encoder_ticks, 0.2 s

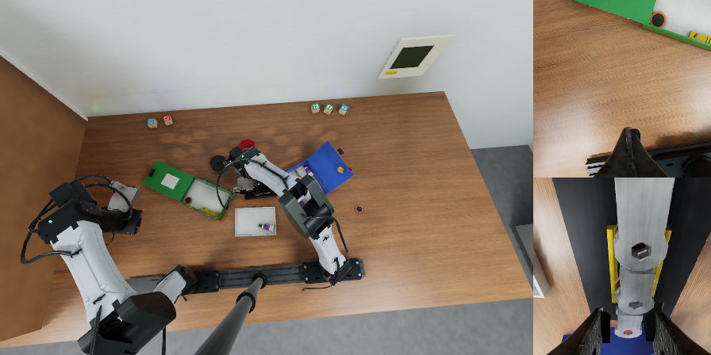R joints 37 127 96 -67 12 -54, 327 -43 49, 1 -26 -96, 100 4 0, 37. L joints 37 73 71 -79 9 48, 200 362 214, 20 -4 -98, -20 -98 0, 0. Camera 55 -27 896, 34 -2 -94, -8 -100 -1
2474,3494,3137,1281,2190,1430,37,2464,2880,2856,1150,2154,2590,0

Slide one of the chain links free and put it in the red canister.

2473,3499,3138,1283,2189,1433,38,2464,2880,2856,1150,2154,2590,0
